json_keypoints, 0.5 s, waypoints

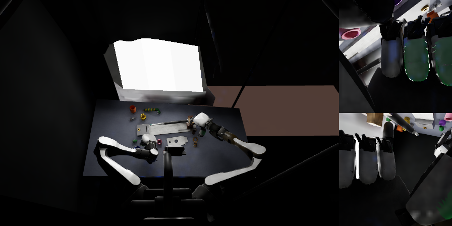R 448 -171 120, -11 56 -82, -86 -47 -21, 90, tips 25 133 71, 28 16 79, 19 75 5, 35 73 -7, 50 72 -24. L 323 161 39, 8 -25 -97, 96 28 1, 51, tips 37 -117 67, 38 -40 71, 19 -76 8, 34 -74 -5, 46 -74 -24. Camera -182 24 1294, 54 -1 -84, 0 -100 1
{"right": {"points": [460.9, -237.9, 218.9, 494.9, -144.7, 131.8, 400.7, -196.6, 108.9], "thumb": [24.6, 132.7, 70.6], "index": [27.8, 15.9, 78.6], "middle": [19.2, 75.3, 4.9], "ring": [35.2, 73.0, -7.2], "little": [49.7, 72.1, -24.1]}, "left": {"points": [313.7, 190.5, 154.5, 357.3, 170.5, 38.8, 288.7, 150.9, 38.4], "thumb": [37.3, -116.6, 67.0], "index": [38.5, -40.1, 70.9], "middle": [19.1, -75.9, 8.0], "ring": [34.1, -73.5, -5.4], "little": [45.9, -73.7, -24.1]}}

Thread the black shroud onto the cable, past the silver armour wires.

{"right": {"points": [460.9, -238.0, 218.8, 496.9, -143.7, 132.2, 398.7, -197.8, 108.3], "thumb": [24.7, 132.1, 70.7], "index": [27.9, 16.4, 78.6]}, "left": {"points": [339.8, 226.4, 176.9, 371.7, 183.6, 68.7, 347.4, 178.5, 66.4], "little": [45.8, -73.7, -24.1]}}
